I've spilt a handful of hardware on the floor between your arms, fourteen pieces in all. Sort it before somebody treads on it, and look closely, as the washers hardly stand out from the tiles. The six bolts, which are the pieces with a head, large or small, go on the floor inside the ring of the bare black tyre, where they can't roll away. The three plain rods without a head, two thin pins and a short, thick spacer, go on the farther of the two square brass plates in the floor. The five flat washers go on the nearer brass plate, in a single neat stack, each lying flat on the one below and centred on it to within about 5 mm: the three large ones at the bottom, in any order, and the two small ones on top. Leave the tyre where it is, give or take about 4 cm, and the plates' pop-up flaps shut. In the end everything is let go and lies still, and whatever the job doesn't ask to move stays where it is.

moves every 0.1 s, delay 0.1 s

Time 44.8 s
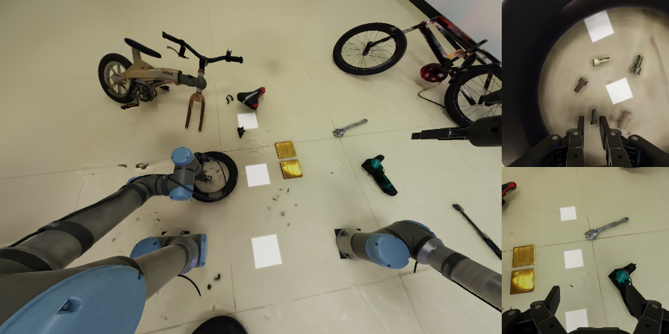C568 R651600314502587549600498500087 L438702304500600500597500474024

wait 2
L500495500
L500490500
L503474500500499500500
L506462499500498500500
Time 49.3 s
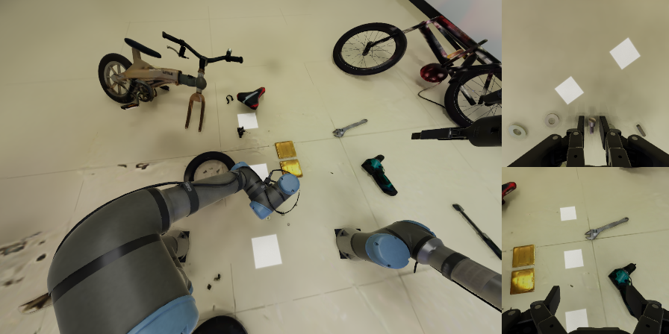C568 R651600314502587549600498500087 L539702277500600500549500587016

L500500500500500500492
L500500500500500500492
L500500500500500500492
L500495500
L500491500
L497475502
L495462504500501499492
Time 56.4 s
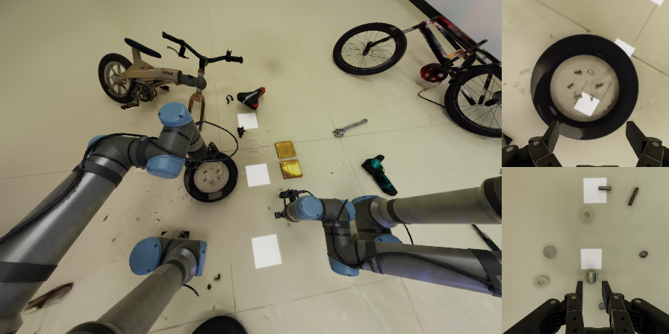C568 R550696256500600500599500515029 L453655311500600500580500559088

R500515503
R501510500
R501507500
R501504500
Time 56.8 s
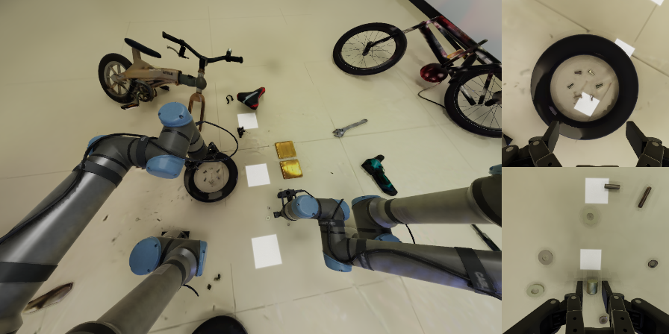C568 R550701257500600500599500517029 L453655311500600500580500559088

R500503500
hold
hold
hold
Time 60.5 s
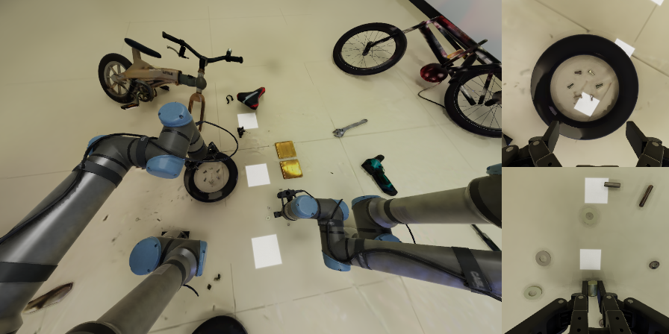C568 R550702257501600500599499517015 L453655311500600500580500559088

R500478504
R501470508
R502473526500502501490
R504484542
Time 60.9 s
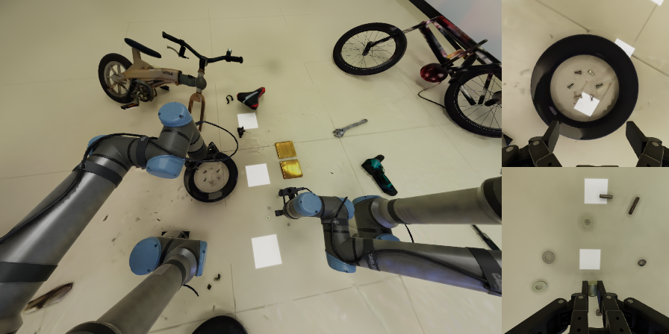C568 R550694260501600500599499517015 L453655311500600500580500559088

R507495562500504500490
R508498571500504500490
R509500578500505500490
R509500578500505500490
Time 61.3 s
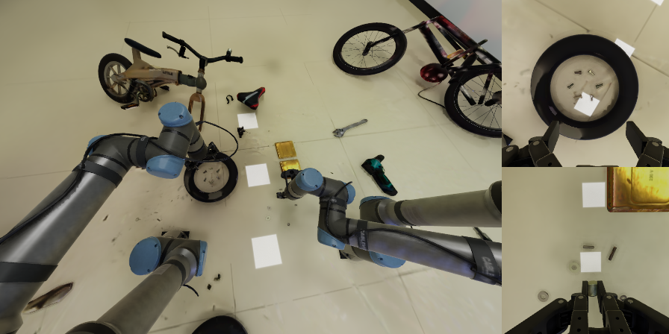C568 R553691282500600500599500512015 L453655311500600500580500559088

R509501579500505500490
R509501578500505500490
R509501578500505500490
R509500578500505500490
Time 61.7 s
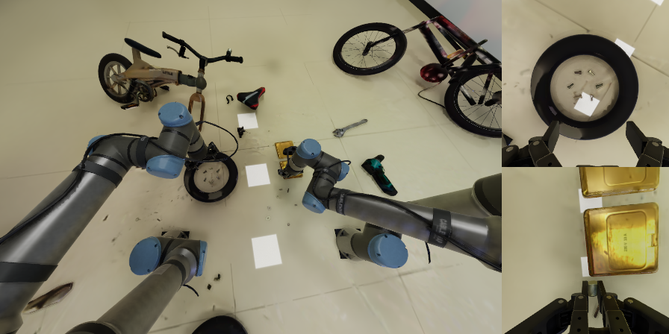C568 R557691311500600500600500506015 L453655311500600500580500559088

R509501578500504500490
R509501578500504500490
R509501576500504500490
R509501574499505500490
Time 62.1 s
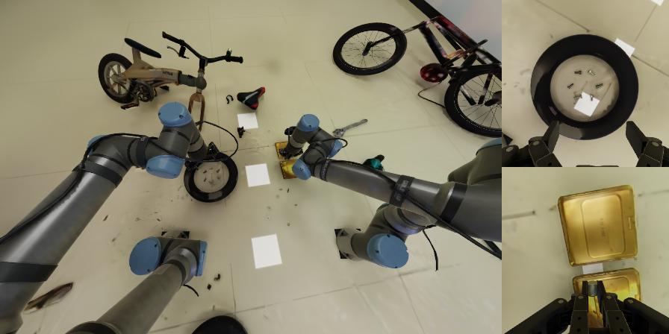C568 R561691340500600501600500500015 L453655311500600500580500559088

R507503560499504500490
R506506547500503500490
R503515525
R502522513
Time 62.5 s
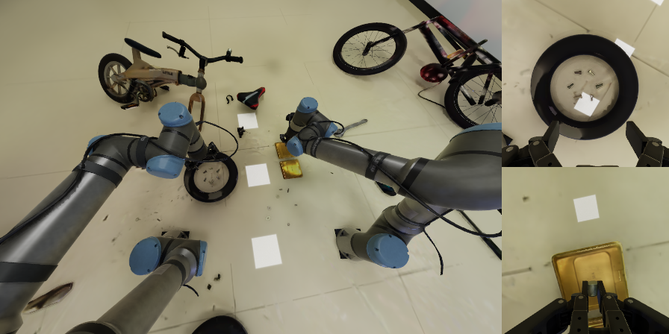C568 R564692361499600500600501495015 L453655311500600500580500559088

R500521502
R501516500
R501509499
R501507500
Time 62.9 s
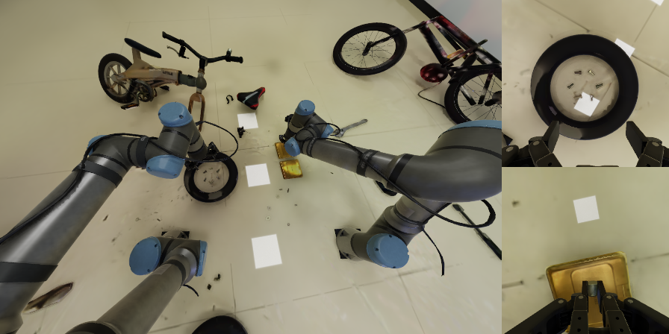C568 R564699362499600501600501495015 L453655311500600500580500559088

R500504500499500499514
R500503500499500499508
R500501500500500500508
hold
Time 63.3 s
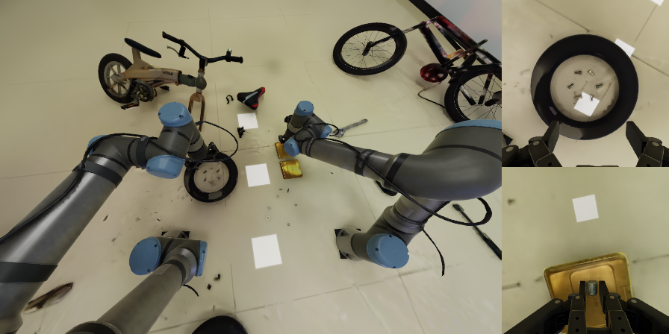C568 R564700363500600500600500495023 L453655311500600500580500559088

hold
hold
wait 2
R500495501
R500490501
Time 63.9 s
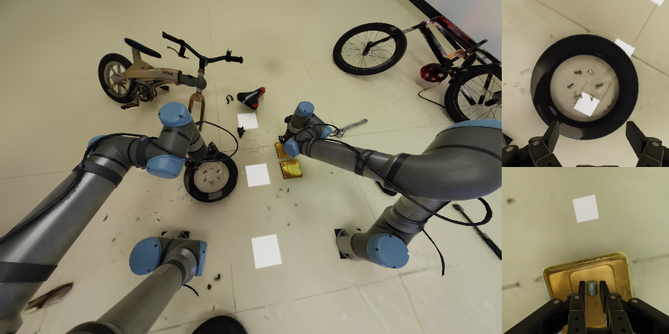C568 R564700362500600500600500495023 L453655311500600500580500559088

R500481498500501500492
R500475495500501500492
R499480480500502500493
R498489467500502500500
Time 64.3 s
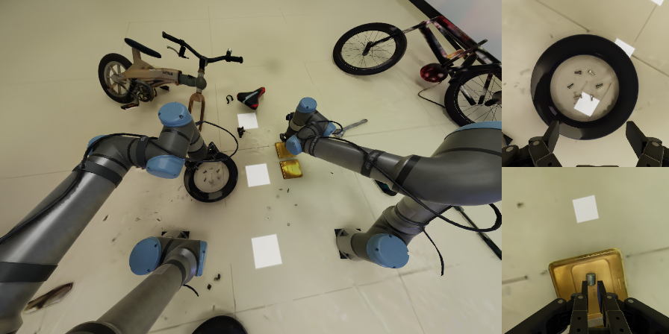C568 R565693361500600500600500494015 L453655311500600500580500559088

R498497446500504500500
R498498436500505500500
R498500427500506500500
R498500426500506500500
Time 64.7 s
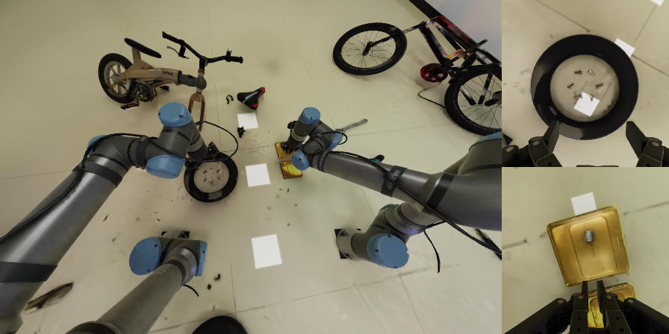C568 R563691342500600500599500489015 L453655311500600500580500559088

R498501425500506500500
R498500426500506500500
R498501426500507500500
R498500426500507500500
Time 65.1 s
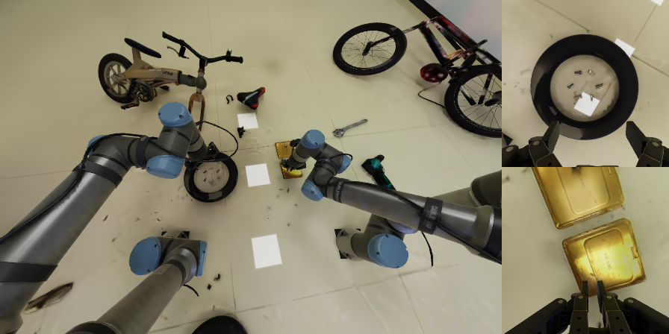C568 R562691314500600500598500481015 L453655311500600500580500559088

R498501434500506500500
R498500442500504499500
R499503461
R500506475500502500500
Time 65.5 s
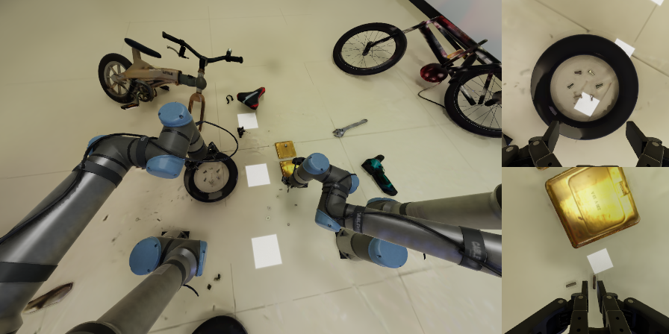C568 R560691291500600500597500474015 L453655311500600500580500559088

R501506491
R501503496
hold
hold
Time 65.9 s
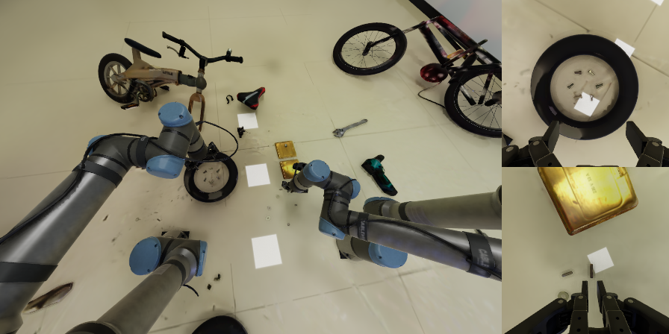C568 R560692287500600501596500473015 L453655311500600500580500559088

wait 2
R500505502
R501509505
R502516507
R503520508
R502519505
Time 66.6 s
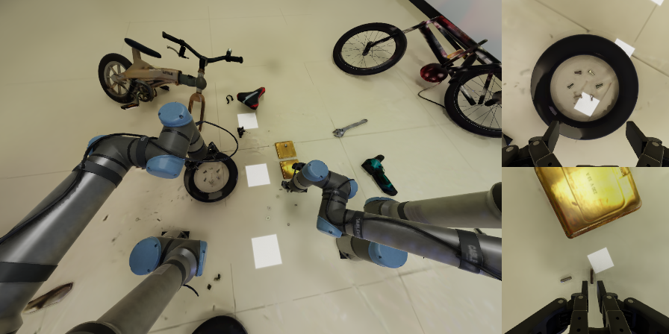C568 R560696288500600501596501473015 L453655311500600500580500559088

R501516502
R500510500
R500508500
R500504500
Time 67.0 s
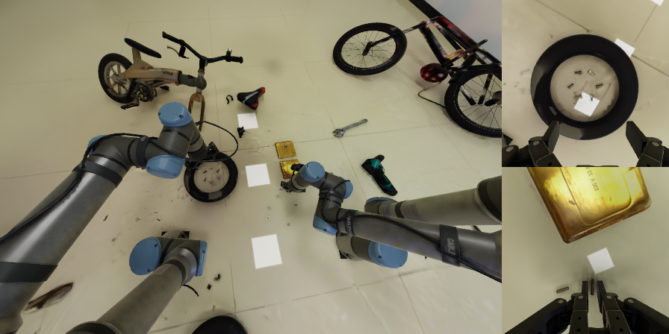C568 R561701289500600501596501473015 L453655311500600500580500559088

R501503500
hold
hold
R500500500500500499485
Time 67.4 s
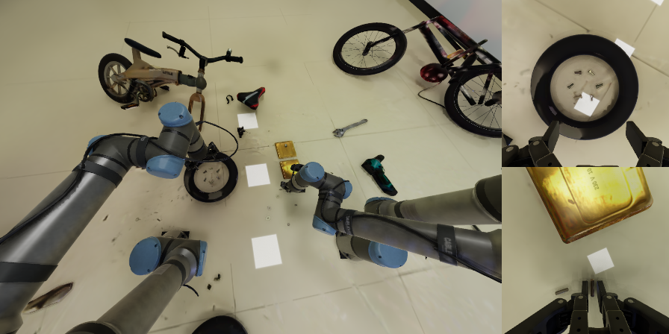C568 R561702289500600501596501473015 L453655311500600500580500559088

R500500501500500499485
R500500501500500499485
hold
hold
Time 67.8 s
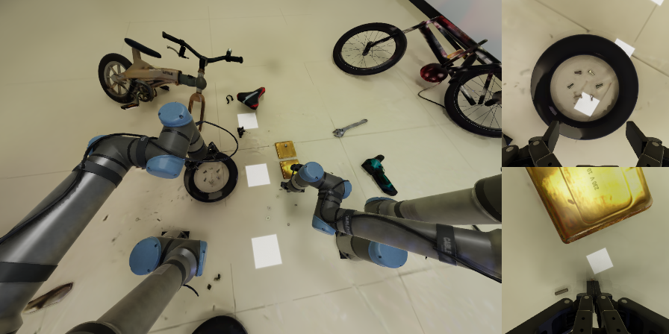C568 R561702289500600500596500473004 L453655311500600500580500559088

hold
R500495500
R500489500
R499477504500501501496
R499468509500502501496
R499473528500507500496
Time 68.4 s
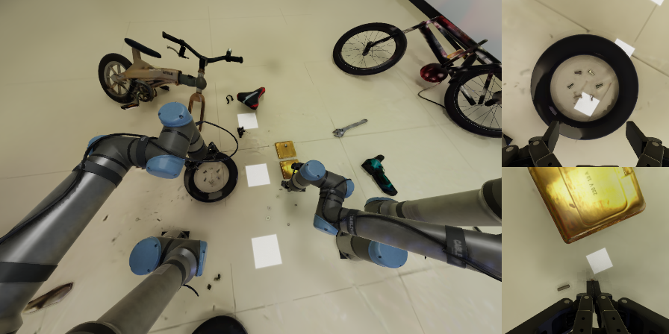C568 R561697290500600500596500472004 L453655311500600500580500559088

R498483544500512500496
R498495564500518500496
R498498573500520500496
R498500580499522500496
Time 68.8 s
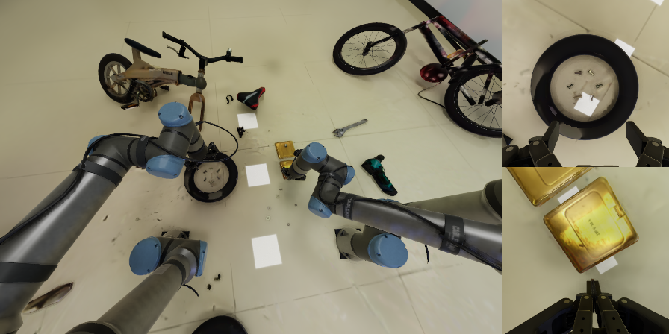C568 R561691308500600500590500457004 L453655311500600500580500559088

R498500580499522500496
R498500578500522500496
R498501576500521500496
R499503563500517500496
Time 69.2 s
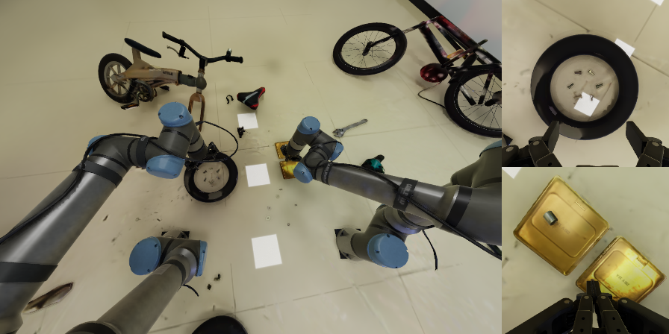C568 R561691337500600500575500434004 L453655311500600500580500559088

R500506549500514500496
R500514526500508500496
R500522513500504500496
R500521502
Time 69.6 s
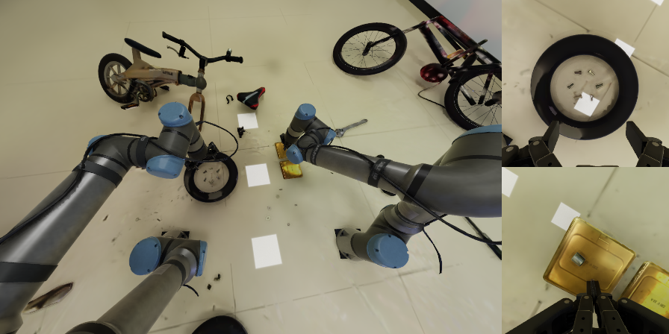C568 R561696354500600500563500423004 L453655311500600500580500559088

R500516500
R500508500
R500506500
R501503499500500500514
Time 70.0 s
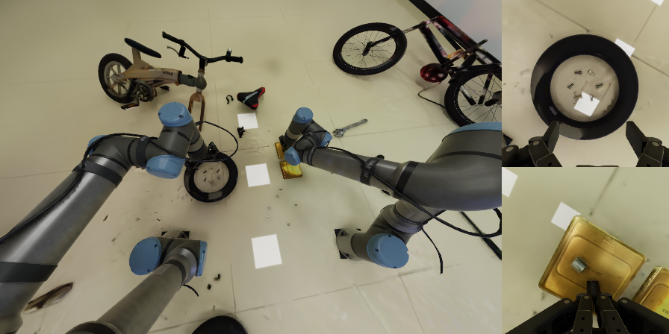C568 R561700354500600500563500423004 L453655311500600500580500559088

R501502499500500500511
R501501500500500500511
hold
hold
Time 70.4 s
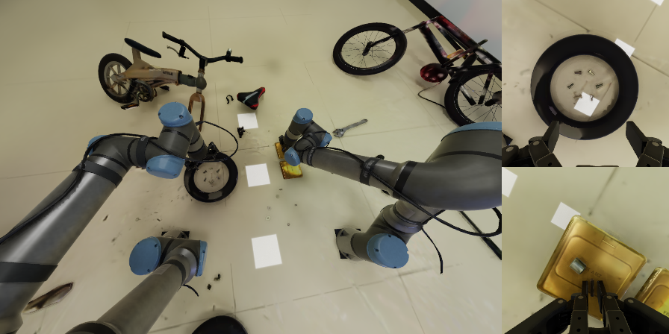C568 R561700354500600500563500423015 L453655311500600500580500559088

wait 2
R500495500
R500490500
R499480497
R498473495500501500500
R495477479500506500500
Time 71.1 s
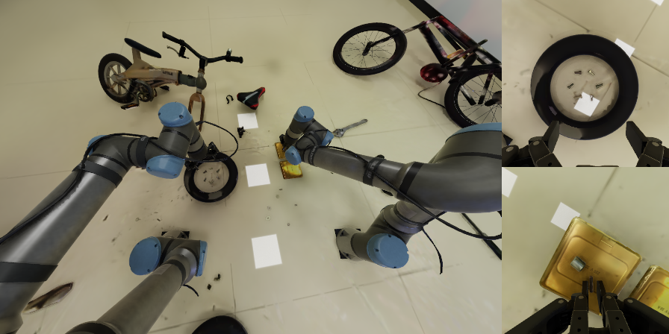C568 R561695353500600500563500422015 L453655311500600500580500559088

R493487465500510500500
R490496444500515500500
R488498434500518500500
R486499426500521500500
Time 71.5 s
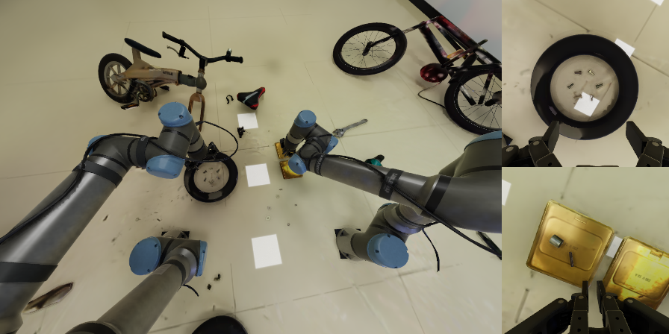C568 R558692339500600500551500414015 L453655311500600500580500559088

R486499426500521500500
R486499427500520500500
R486499426500520500500
R487499433500518500500
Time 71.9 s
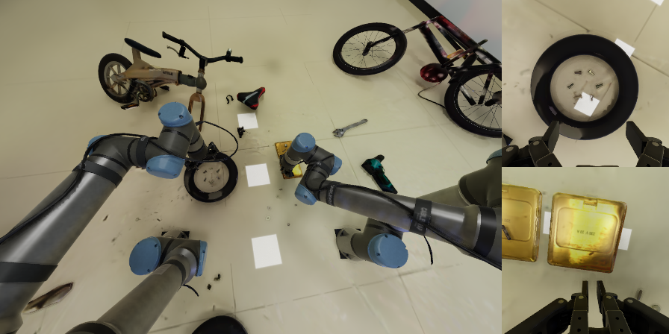C568 R552692312500600500527499404015 L453655311500600500580500559088

R488499440500517500500
R492502461500511500500
R496504475500507500500
R499504491
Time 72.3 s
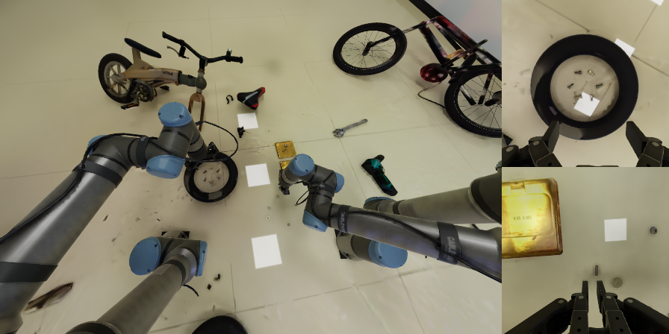C568 R547692293500600499508499400015 L453655311500600500580500559088

R500501495
hold
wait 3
R503505500
R506510500
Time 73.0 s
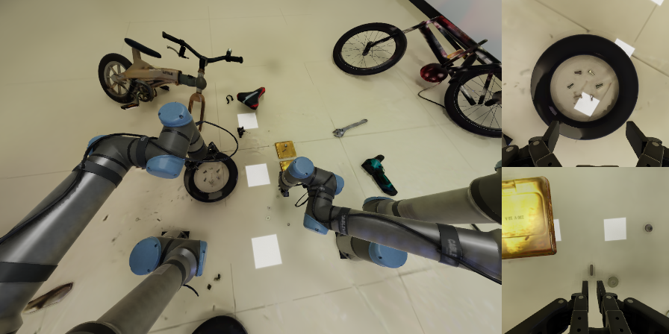C568 R547693291500600499507499400015 L453655311500600500580500559088

R508517500
R508520500
R505519501
R502515501
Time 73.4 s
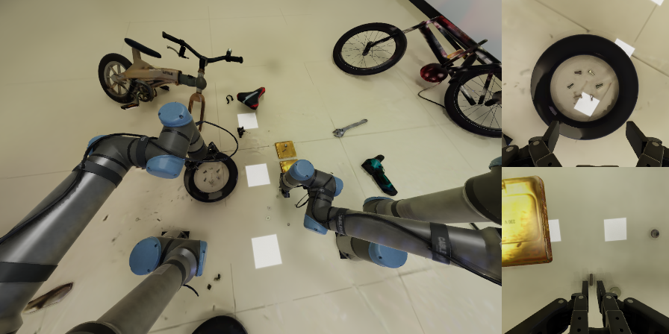C568 R550698291500600499507499400015 L453655311500600500580500559088

R501510501
R501507500
R501504500
R500503500
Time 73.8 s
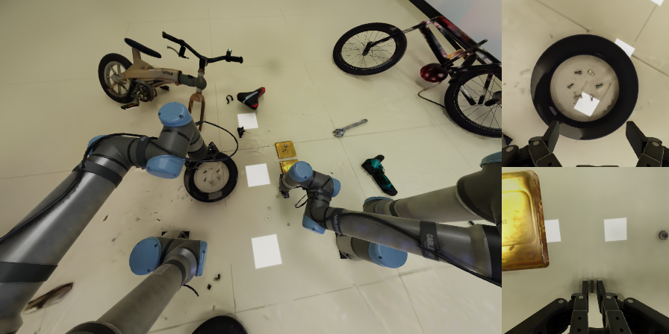C568 R550702291500600499507499400015 L453655311500600500580500559088

hold
hold
R500501500501500500485
R501501500501500500485
